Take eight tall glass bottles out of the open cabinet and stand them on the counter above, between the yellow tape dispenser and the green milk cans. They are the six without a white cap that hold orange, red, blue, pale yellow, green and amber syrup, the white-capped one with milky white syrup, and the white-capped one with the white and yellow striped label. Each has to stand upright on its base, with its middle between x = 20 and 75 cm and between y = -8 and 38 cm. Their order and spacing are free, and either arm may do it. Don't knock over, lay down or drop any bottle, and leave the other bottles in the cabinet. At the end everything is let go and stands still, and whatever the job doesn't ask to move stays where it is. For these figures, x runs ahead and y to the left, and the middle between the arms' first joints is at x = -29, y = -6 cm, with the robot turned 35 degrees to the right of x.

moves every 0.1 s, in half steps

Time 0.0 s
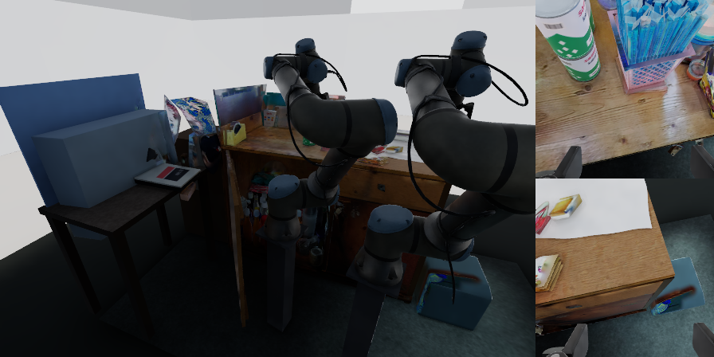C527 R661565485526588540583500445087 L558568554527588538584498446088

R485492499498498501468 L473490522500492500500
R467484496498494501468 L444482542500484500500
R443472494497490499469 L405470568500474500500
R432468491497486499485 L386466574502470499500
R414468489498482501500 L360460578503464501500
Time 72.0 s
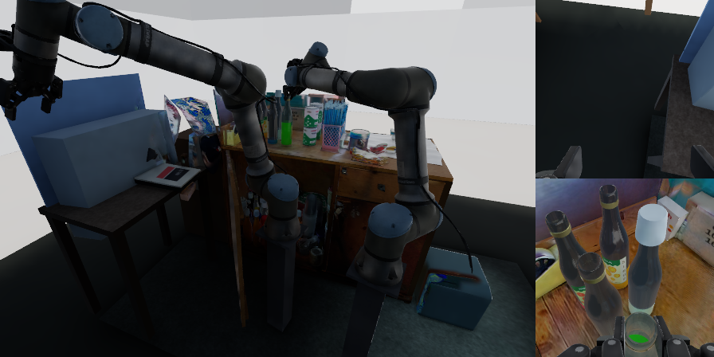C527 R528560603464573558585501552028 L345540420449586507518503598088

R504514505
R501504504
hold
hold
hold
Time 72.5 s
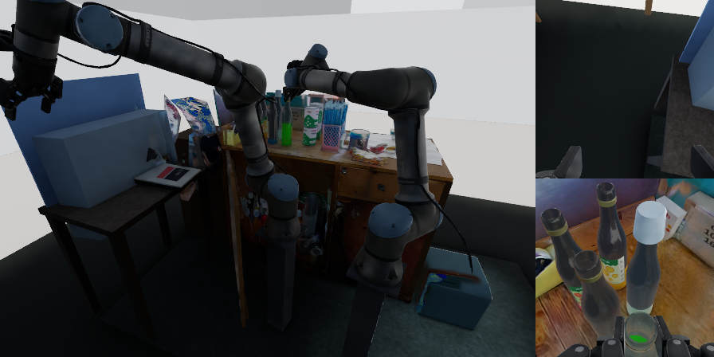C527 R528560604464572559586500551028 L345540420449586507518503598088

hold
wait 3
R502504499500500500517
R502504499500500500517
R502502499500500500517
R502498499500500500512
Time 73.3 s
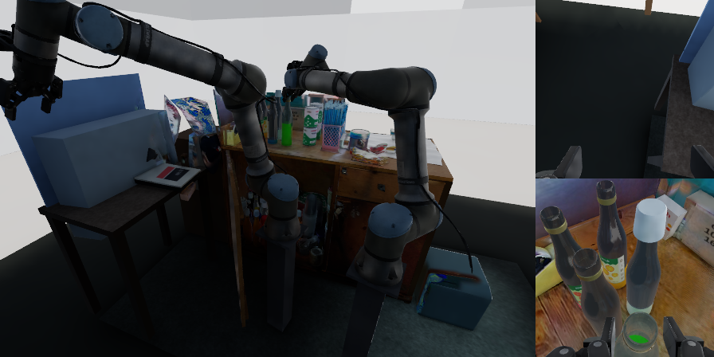C527 R528561603465572559586500551045 L345540420449586507518503598088

R513484481503500501500
R522472465506500504500
R527474447508500506500
R523486444506500504500
R509516434503502503500
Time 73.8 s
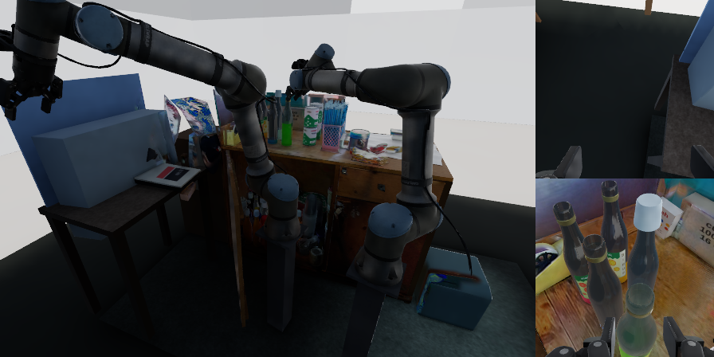C527 R533559595463570562586500551044 L345540420449586507518503598088

R497536429503500503500
R488568420504500505500
R490584415502500506500
R493600410500500506500
R495604409500500506500
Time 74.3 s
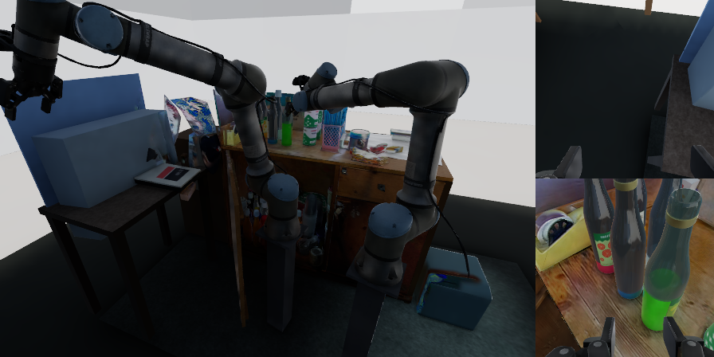C527 R531576576461568562586503551044 L345540420449586507518503598088

R497608410502500506505
R497608410502500506505
R500608411500500506505
R502608411500500506500
R504610412500500506500
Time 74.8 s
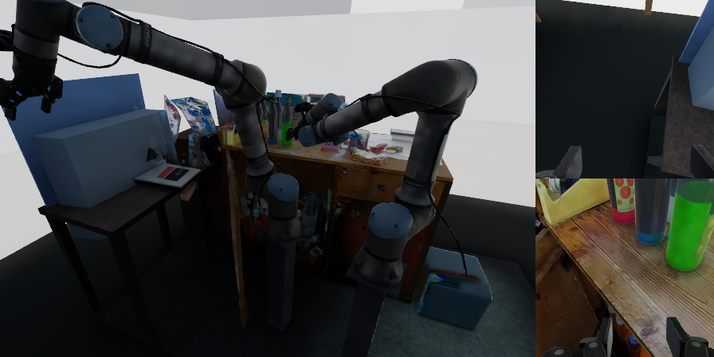C527 R531602556458566562586506551049 L345540420449586507518503598088

R505612414
R508618423499500504500
R511624431499500504500
R517630444497502505500
R520632451
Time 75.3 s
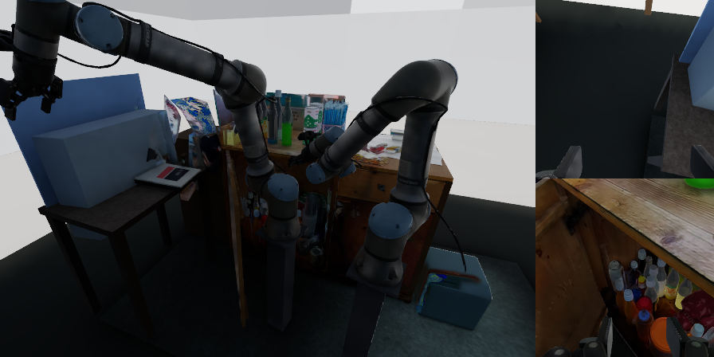C527 R533626541456565562585509551049 L345540420449586507518503598088

R521638461496502501500
R520640466496502501500
R518640477494504502500
R515638487494504502500
R513624506494504502500
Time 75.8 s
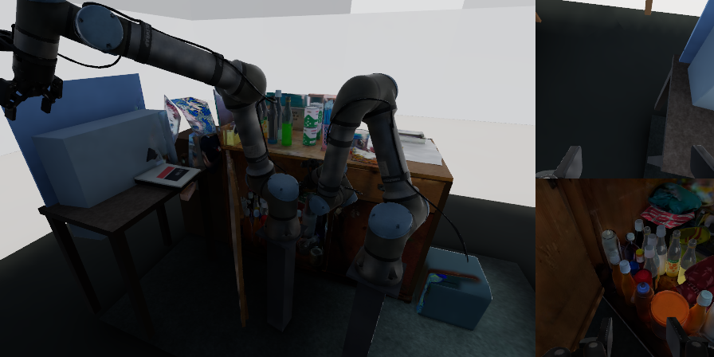C527 R538660535456566561586512549049 L345540420449586507518503598088

R515612518
R517588551494502502500
R522578573494502500500
R522564609494506500500
R520562622496510499500
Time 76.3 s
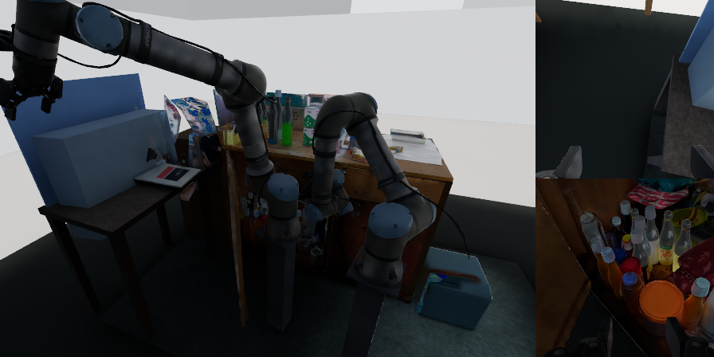C527 R542680550458569559588515546049 L345540420449586507518503598088

R507554635500516500500
R498554633503518497500
R483556632507522496500
R479558632507522496500
R473562627509526495500
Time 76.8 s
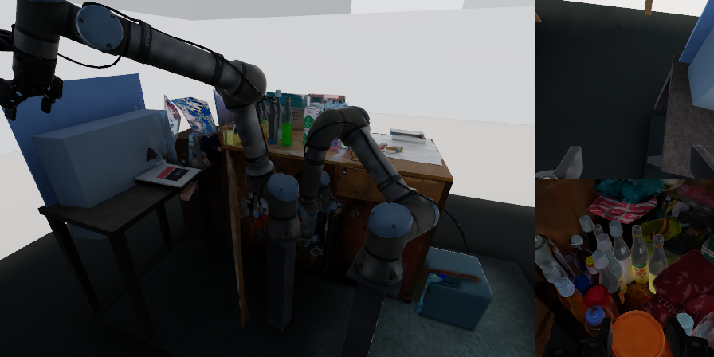C527 R540693579469568567594511532049 L345540420449586507518503598088

R470564626511526494500
R468566625513528494500
R468566625513526496500
R472570623513528496500
R477574621513528496500
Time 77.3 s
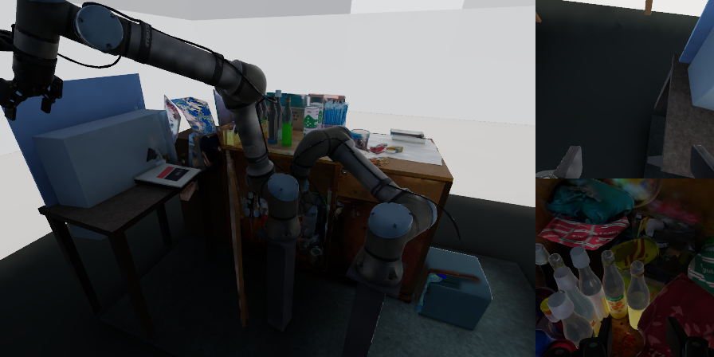C527 R534708608488562578599505512049 L345540420449586507518503598088

R480578618513528496500
R482578616516526497500
R482574599516524497500
R484566583516524497500
R482556561511520496500
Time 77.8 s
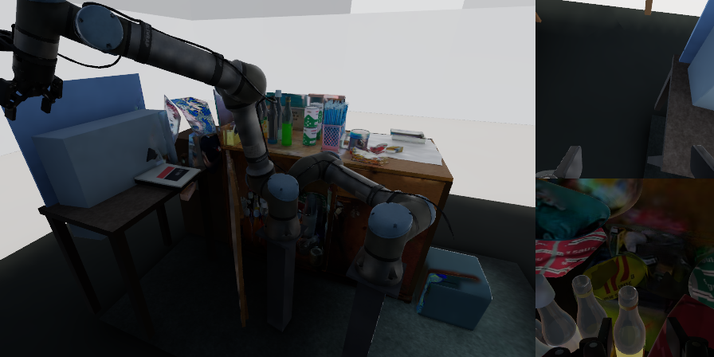C527 R530724631506552585600501493049 L345540420449586507518503598088

R482546546511516496500
R482534529509512497500
R484526520508510497500
R489514510504506499500
R493506504
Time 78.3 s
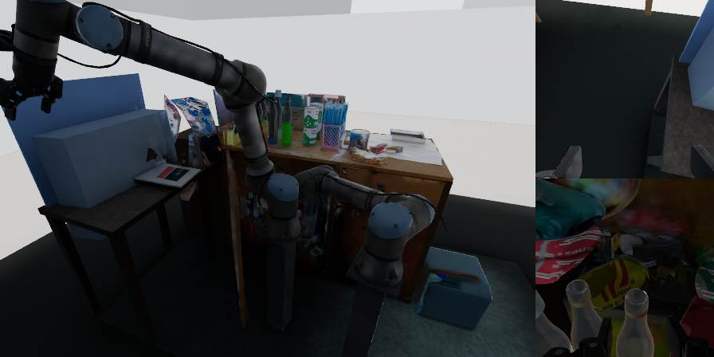C527 R527731637514547587599500485049 L345540420449586507518503598088

hold
hold
hold
R500506513
R503514527
R509524546
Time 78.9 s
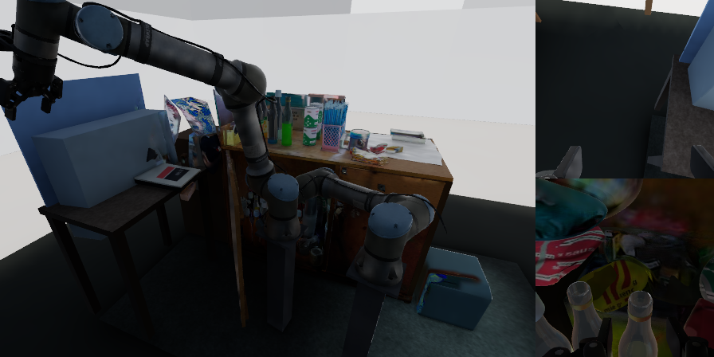C527 R526732638514547587599500485049 L345540420449586507518503598088

R512530555
R511530553
R511528547
R509518533
R508514525
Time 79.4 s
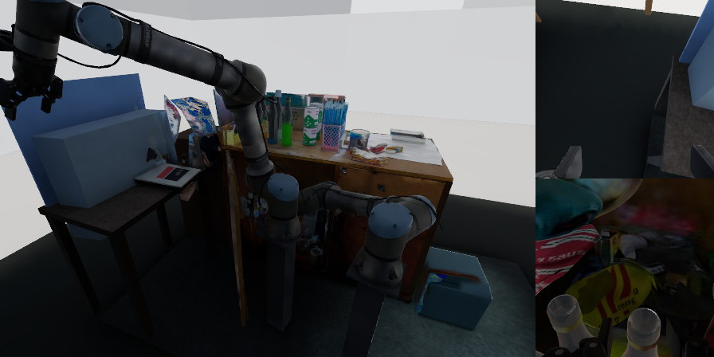C527 R528737650514547587599500484049 L345540420449586507518503598088

R504506511500500500460
R504504507500500500460
R503502503500500500460
R503500501500500500467
R504502501500500500471
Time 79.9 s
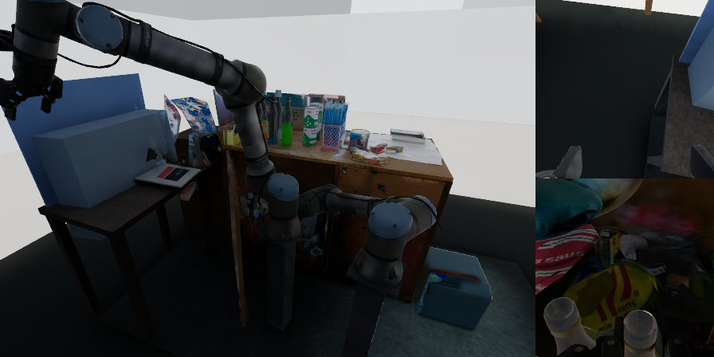C527 R528738651514547587599500484028 L345540420449586507518503598088

R504502499500500500471
R503500501500500500471
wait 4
R497486499
R494472496499498498490
R485446488501494497490
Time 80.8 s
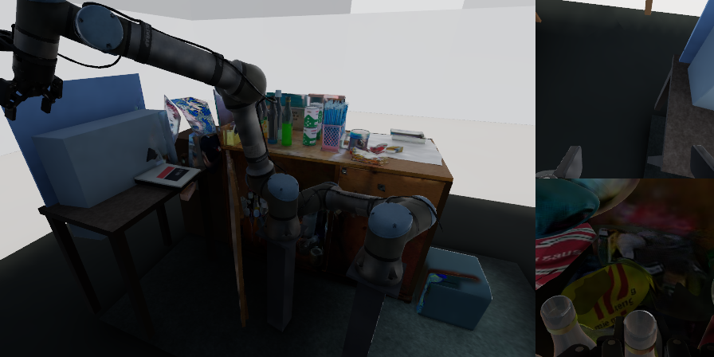C527 R529737650514548587599499485028 L345540420449586507518503598088

R477420487504492499490
R466396473503486501490
R462386462501482502490
R459372446501474504490
R459368440501470504490
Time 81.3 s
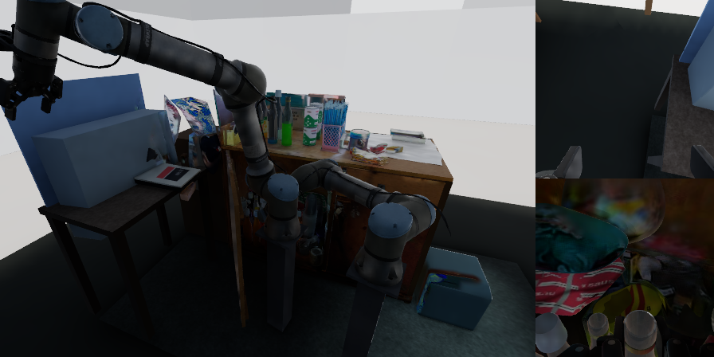C527 R523716641502547588600499499028 L345540420449586507518503598088

R465370427502466506490
R466372423502464506490
R474382410504464505490
R482388403503464503490
R497400391503466501490
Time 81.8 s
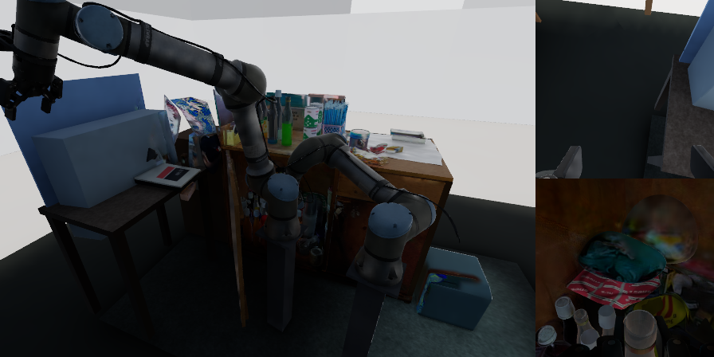C527 R518694623479547586597502523028 L345540420449586507518503598088

R507408388503466501490
R523428379502468499490
R532442375503468497490
R539464369501470496490
R539474369501470497490
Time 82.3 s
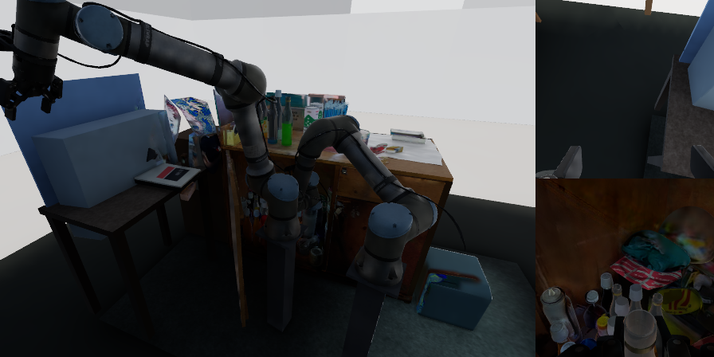C527 R524680592457548577587500549028 L345540420449586507518503598088

R539484369498470501490
R540486368498470501490
R545484369499468503490
R547480368499468503490
R545474371499470504490
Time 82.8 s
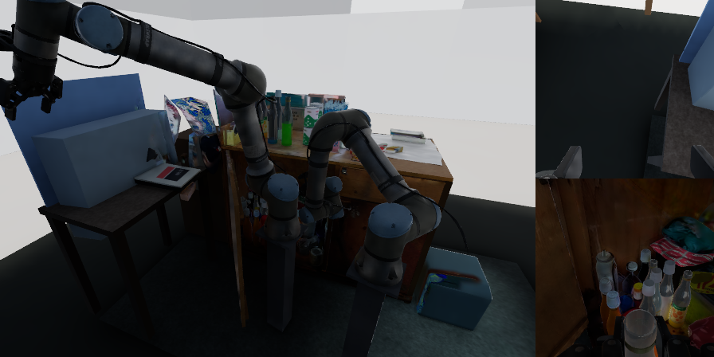C527 R533679565441549564574501567028 L345540420449586507518503598088

R539470371499472503490
R521466379501478502490
R504462387503484501490
R485450410504490501490
R476440428504492501490
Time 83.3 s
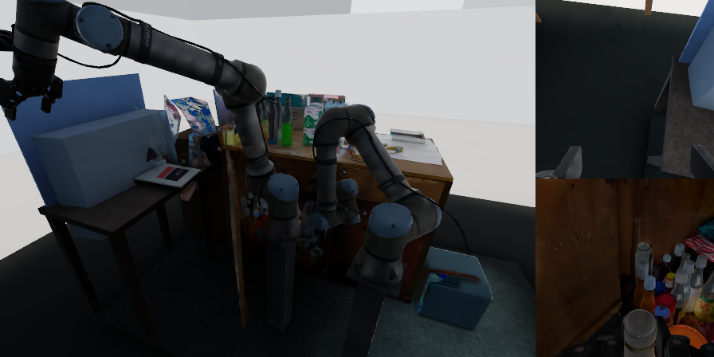C527 R538673538431549554563502578028 L345540420449586507518503598088

R468416462504494501490
R466402480504494501490
R464378506504494501490
R463368516503492501490
R463360527501494502490
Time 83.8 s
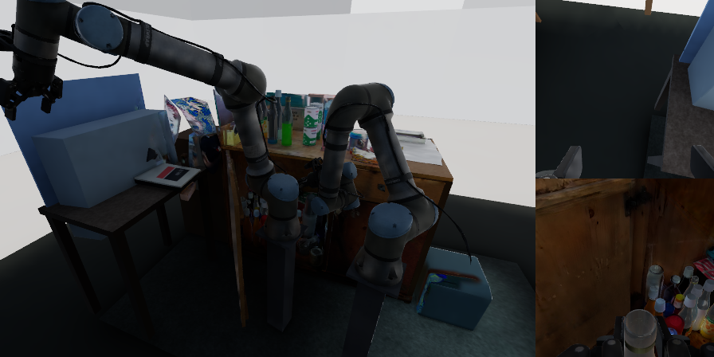C527 R530648535429548551558500581028 L345540420449586507518503598088

R460358532501494504490
R457360535
R451362537
R445366537503498501490
R442366536
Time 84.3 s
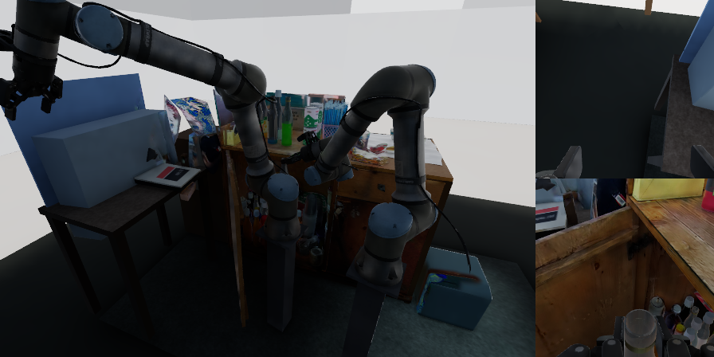C527 R520619543427547549556501583028 L345540420449586507518503598088

R438366535
R437368534
R436370534
R436368534
R436366534
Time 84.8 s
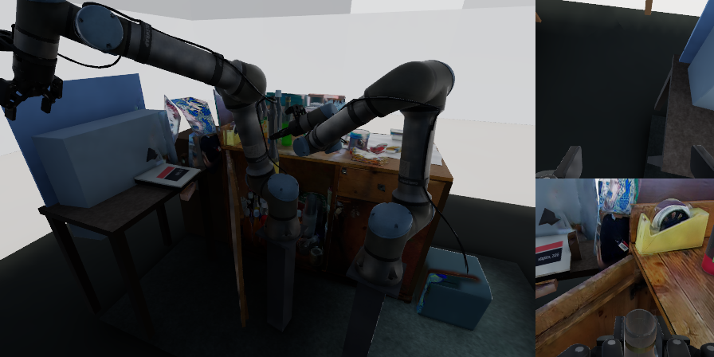C527 R508595551427547549556501583028 L345540420449586507518503598088

R435366532499500503490
R436368534
R436368534
R441372543501502502490
R442382547
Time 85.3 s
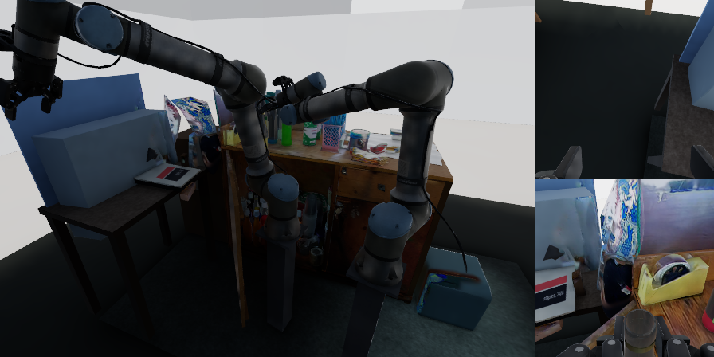C527 R494566559427547549556502583028 L345540420449586507518503598088

R450404565
R456420576500502500490
R466452600502504499490
R470468613504504499490
R475496616504504499490
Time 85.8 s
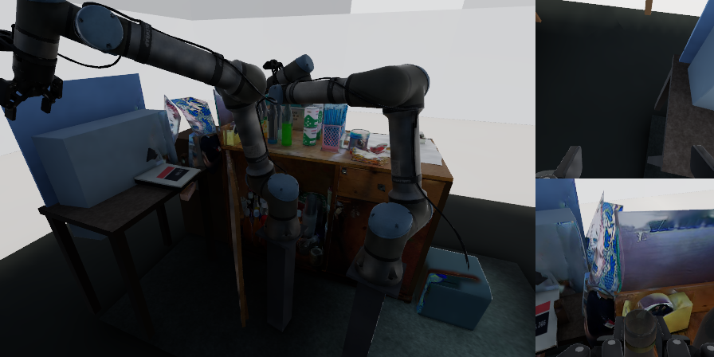C527 R484552581429548551559501581028 L345540420449586507518503598088

R479508608
R484518590500504500490
R487518582
R491524547
R496530525
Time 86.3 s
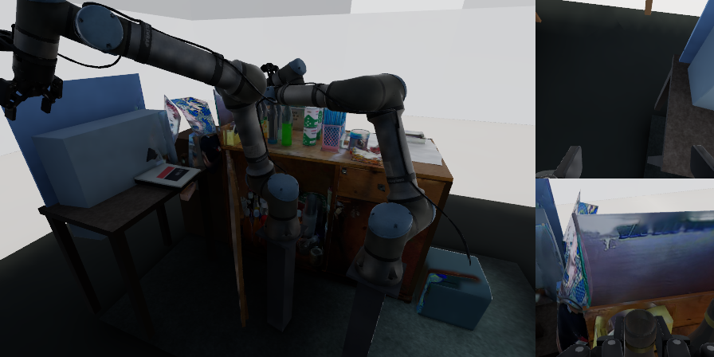C527 R481557599430548553560500580028 L345540420449586507518503598088

R499526503
R499518503
R500506500
R498500501
hold
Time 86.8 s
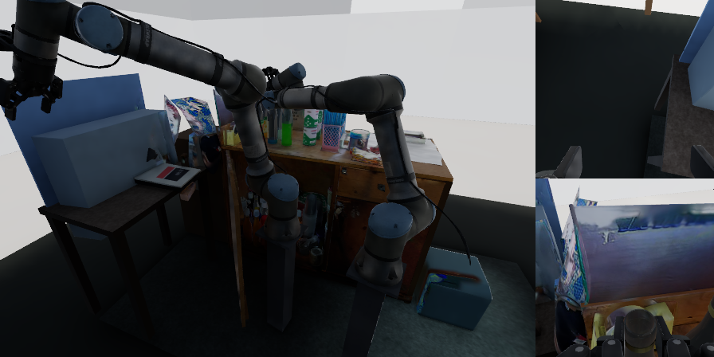C527 R481560599430547553560500580028 L345540420449586507518503598088

hold
hold
R499500498500500500522
R499500498500500500522
R501500497500500500522
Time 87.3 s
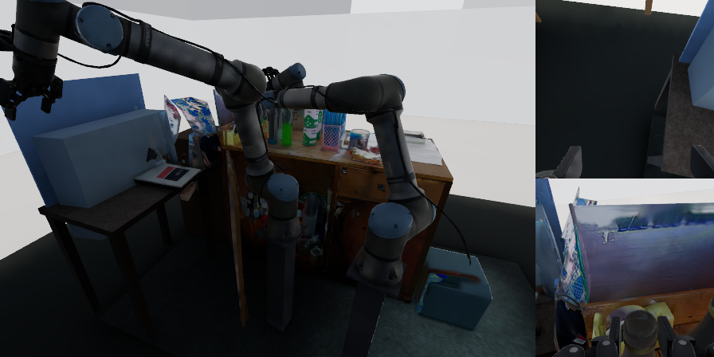C527 R481560599430548553560500580041 L345540420449586507518503598088

R501498497500500500515
R518510485
R535520473499500498500
R559542455496502495500
R569550447494502494500
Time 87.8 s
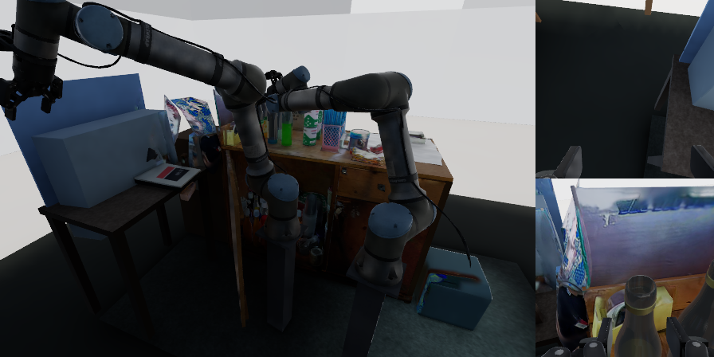C527 R485564595430549552560500580050 L345540420449586507518503598088

R574570431491504492500
R571580423491504492500
R564592413489508493500
R557592411490508495500
R554592408490508495500
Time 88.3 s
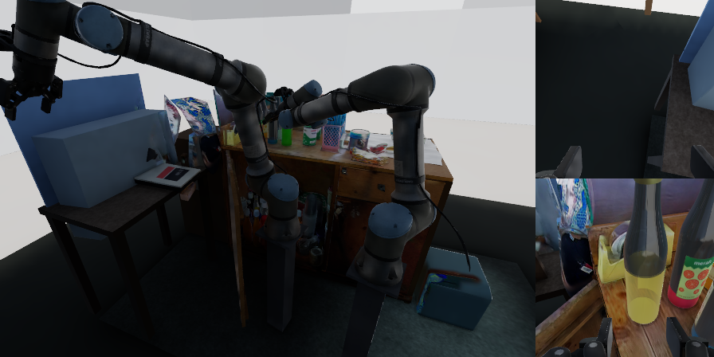C527 R502585576436558551564503576050 L345540420449586507518503598088

R554594410490506495500
R554596408491506497506
R552596411491508499506
R552596411493508498506
R553598413493508498500
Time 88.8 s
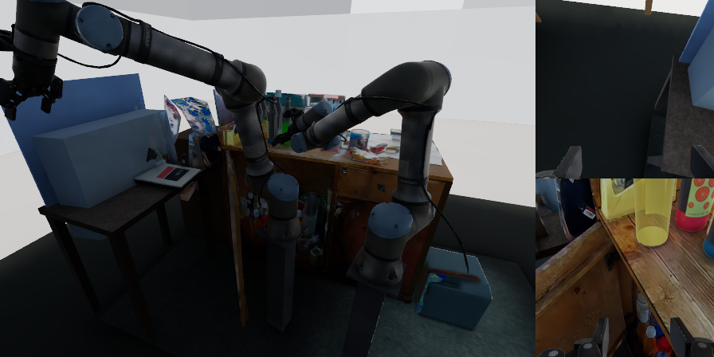C527 R514608556441563550569507572056 L345540420449586507518503598088

R555600418494506500500
R556604422494506502500
R557608430494506502500
R558614434494506502500
R552620441494506502500
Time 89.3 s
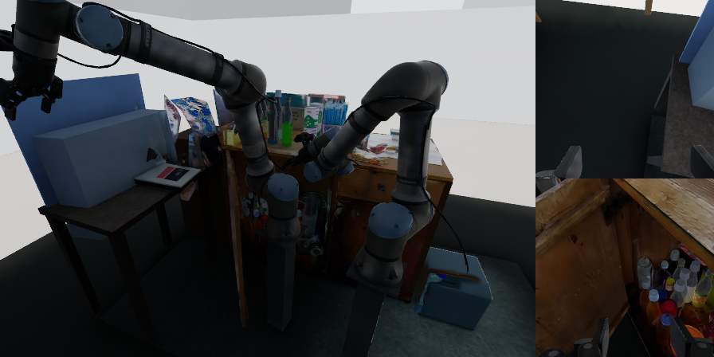C527 R527632539443565550572511569056 L345540420449586507518503598088

R547624446494506502500
R532632458496508501500
R522634465496508501500
R511630484496508501500
R509620497494506502500
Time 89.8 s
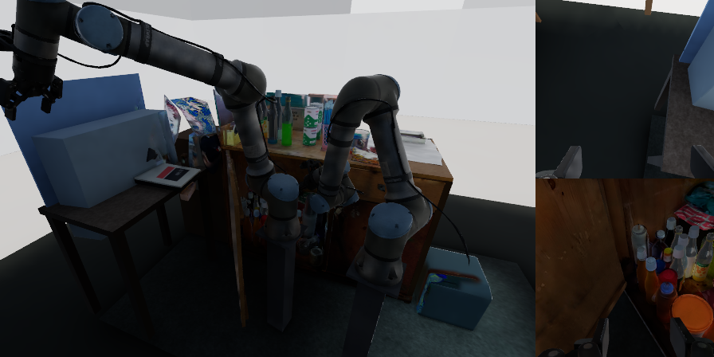C527 R533660531445566551576514564055 L345540420449586507518503598088

R509600527497504503500
R511586547497504503500
R507570584497504503500
R503566604494504502500
R488562622496506499500
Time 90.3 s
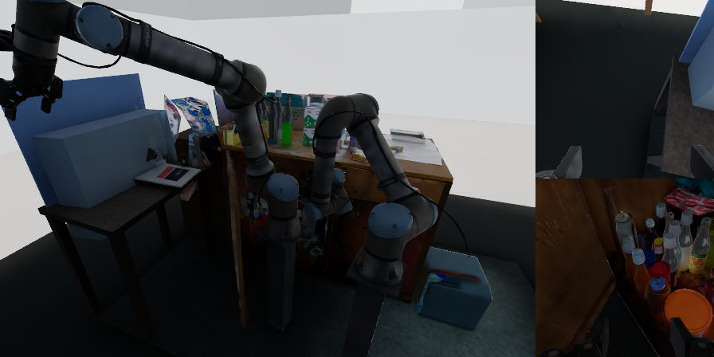C527 R534677544445566551577517561055 L345540420449586507518503598088

R478562623497508497500
R463564622498510494500
R458564621497510492500
R451566618499512492500
R446564617499512492500
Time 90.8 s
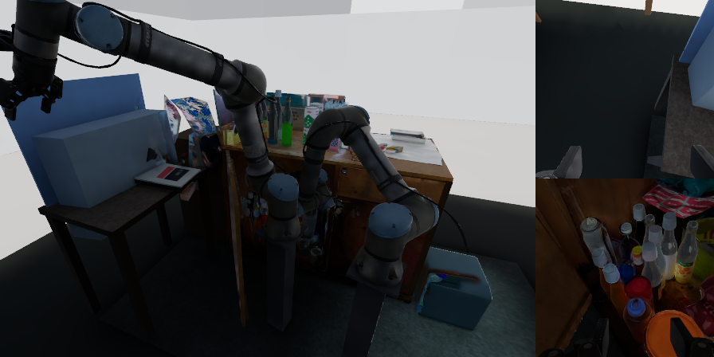C527 R525693574452570554583514555055 L345540420449586507518503598088

R446564615499512492500
R446562615499510492500
R444562616499510492500
R444562616499512492500
R443562614499512492500
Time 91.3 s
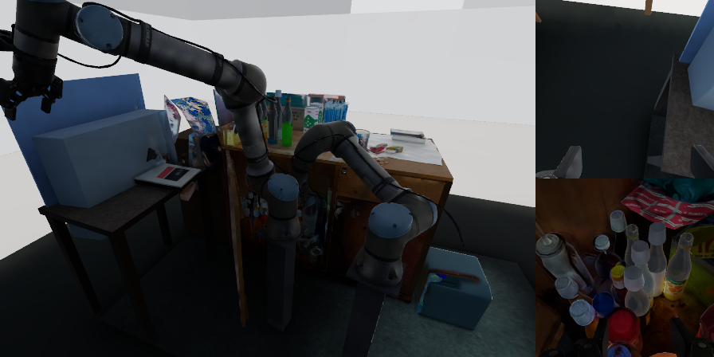C527 R514705598461572557587509548055 L345540420449586507518503598088

R443562614501512491500
R446556602501512491500
R449552595501512491500
R456544576500510494500
R460542568500508494500
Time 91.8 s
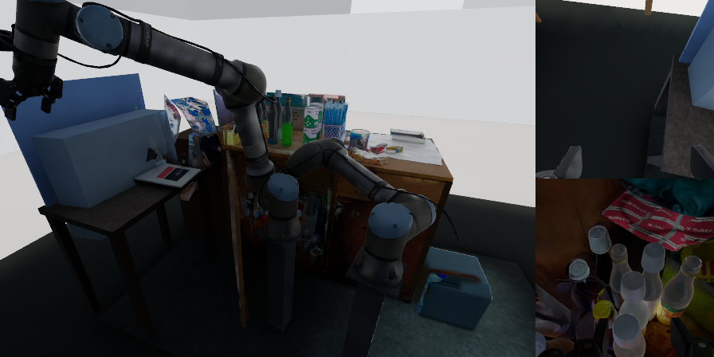C527 R502718622472574561592503539055 L345540420449586507518503598088

R466532549501508496500
R469528540503506495500
R482516521
R492508509
R499502498
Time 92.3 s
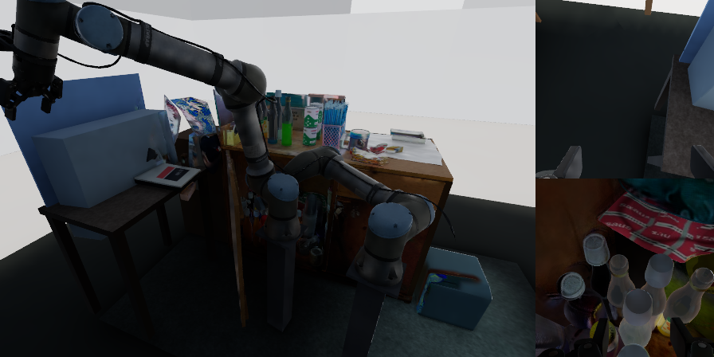C527 R497722629476574562593500536055 L345540420449586507518503598088

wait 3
R497512509
R494524519
R490540533
R491546537
R490548539
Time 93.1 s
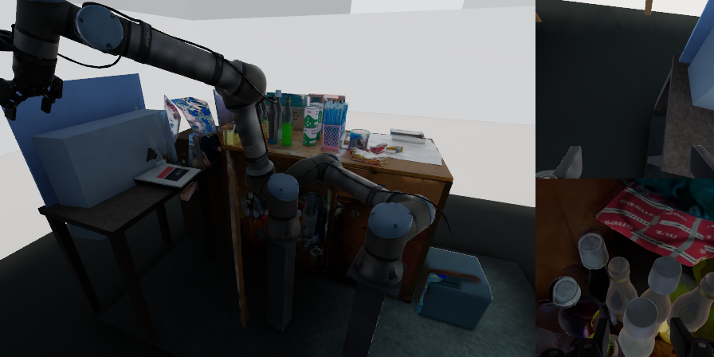C527 R495728634476574562593500536055 L345540420449586507518503598088

R491542535
R494532525
R497522516
R501512508500502500460
R502508506500502500460
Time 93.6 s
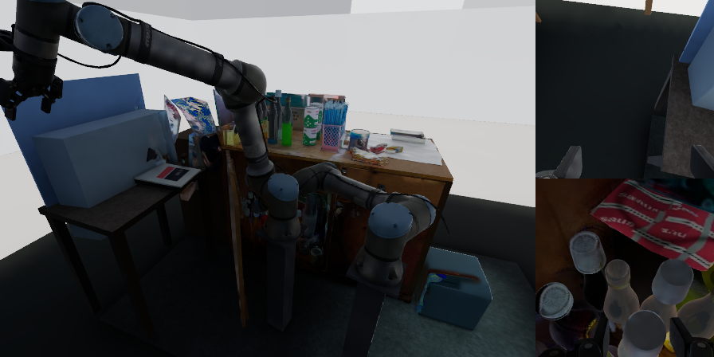C527 R493734638476574563593500536047 L345540420449586507518503598088

R503504503500502500460
R503504501498500501461
R502504499498500501464
R502504499500500500465
R502504499499500498465
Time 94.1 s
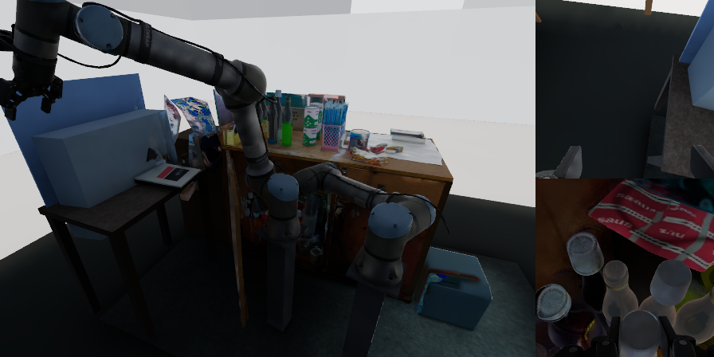C527 R493734639476574563593500536035 L345540420449586507518503598088

hold
hold
hold
hold
R504484499
R508466499500502500490
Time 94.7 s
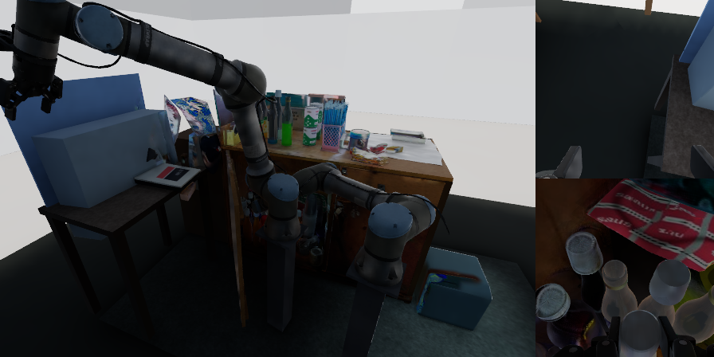C527 R493734639476574562593500536035 L345540420449586507518503598088

R518436503500504500490
R525410511503506501490
R545390508502506499490
R561380505504506499490
R574384488506502500490
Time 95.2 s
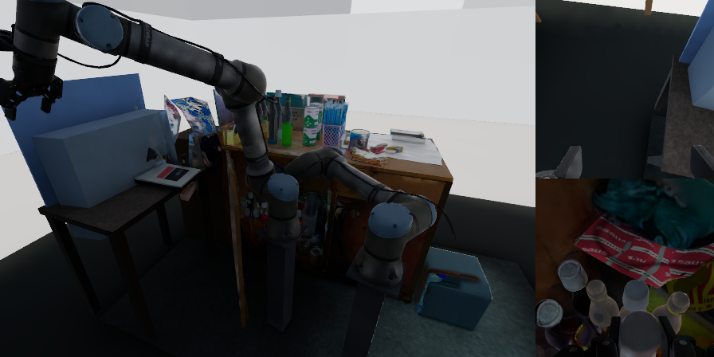C527 R503715638480575563595499532035 L345540420449586507518503598088

R577392477509498501490
R571408447513496502490
R561416429516494503490
R543424401521494506490
R528426387524490509490
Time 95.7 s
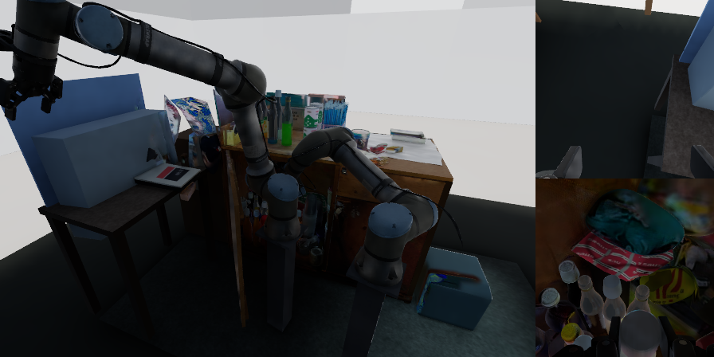C527 R517697623476567570594497535035 L345540420449586507518503598088

R520428377522490509490
R518430376520488510490
R521428381513488508490
R527428384511488507490
R544446386501486502490
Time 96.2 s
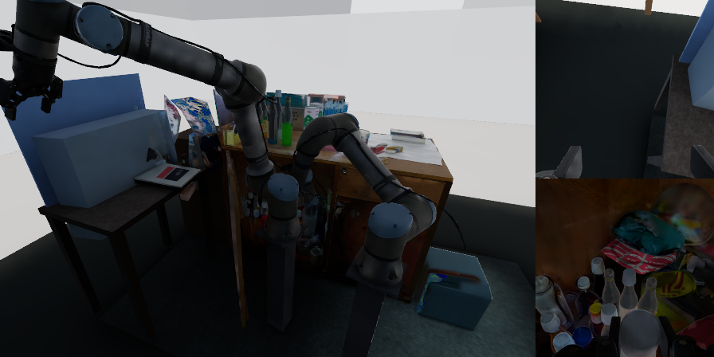C527 R522685598467557575591498542035 L345540420449586507518503598088

R556466384496484499490
R566488381489484497490
R566494381487486498490
R560500377482488496490
R557500373482488496490
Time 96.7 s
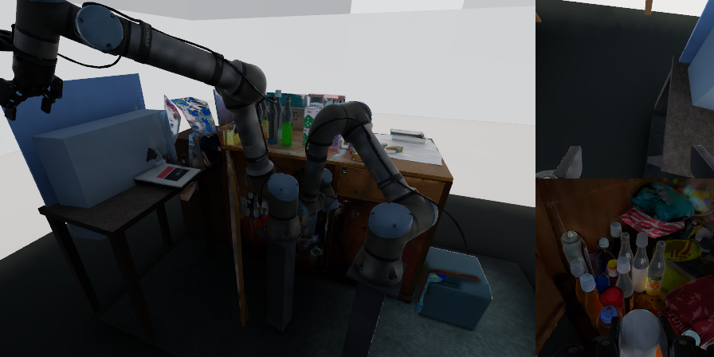C527 R537683567460565564585501553035 L345540420449586507518503598088

R543492370485488494490
R533486367488490496490
R513470375492494494490
R502462387494496496490
R489442415499498496490
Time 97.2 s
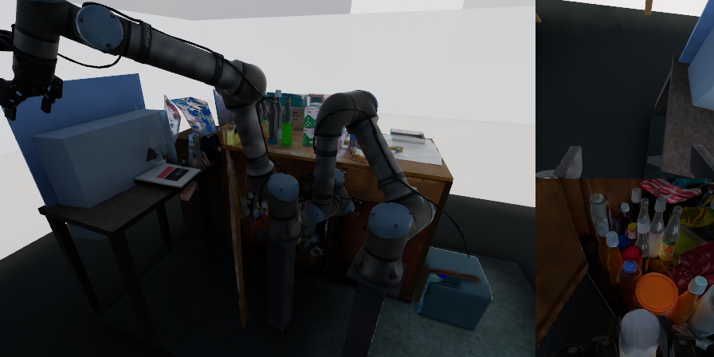C527 R542680541460572556582502557035 L345540420449586507518503598088

R484428432499498496490
R476400460
R477382474499496498490
R472364499
R469360508
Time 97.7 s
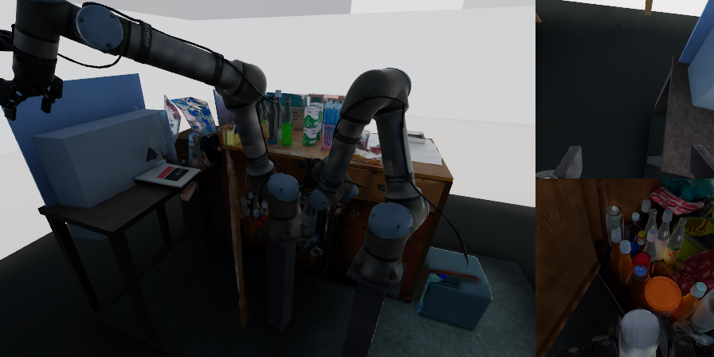C527 R538656532460574554581500559035 L345540420449586507518503598088

R459358522
R456360527
R454360532
R454362532500498500490
R452362533
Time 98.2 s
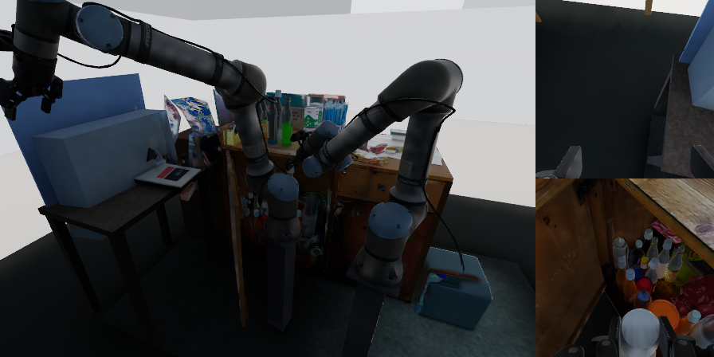C527 R528626538460574554581500559035 L345540420449586507518503598088

R452362533
R453362530
R455362530
R455362530
R455360530
